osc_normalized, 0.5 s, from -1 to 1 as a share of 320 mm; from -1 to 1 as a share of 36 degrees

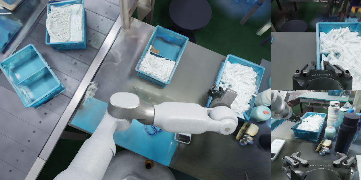R 308 -328 174, 80 25 -55, 29 -96 -2, 102. L 623 -93 67, 70 1 -71, 1 -100 0, 22. Camera 207 144 990, 24 11 -97, 44 -90 0

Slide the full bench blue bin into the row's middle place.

[0.000, 0.000, 0.000, 0.000, 0.000, 0.000, -1.00, 0.022, 0.000, -0.026, 0.000, 0.000, 0.000, 0.57]
